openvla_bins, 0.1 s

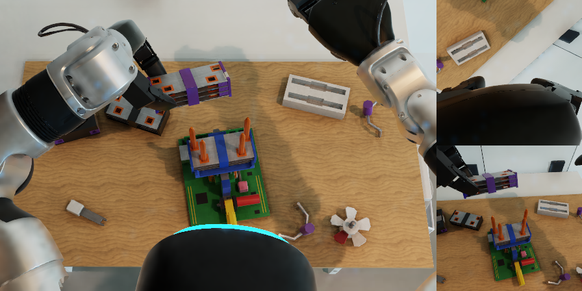R 129 -151 719, -21 -4 98, -74 -64 -18, 55, tips -32 50 137, -33 114 128, -56 40 57. L -68 -69 699, 56 54 63, -21 -64 74, 42, tips 4 58 133, 6 109 136, 43 42 57. Camera 859, -1 -38 -92

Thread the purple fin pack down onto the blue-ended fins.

128 128 128 128 128 128 167 128 128 128 128 128 128 128 128 128 133 130 129 142 128 133 0 128 128 128 128 128 128 128 128 128
